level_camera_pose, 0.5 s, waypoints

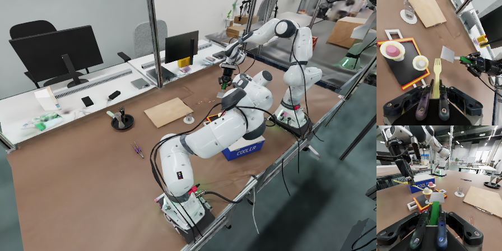R 289 810 1272, -29 36 -89, -95 -3 30, 20. L 367 793 1103, -23 82 53, 9 -52 85, 15. Camera 964, 0 70 72, 100 0 0
R572702568471536411405497530020 L592698526477582553509448585015

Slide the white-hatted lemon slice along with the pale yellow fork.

R538693562452540422414498552000 L571695525470583546511455589000
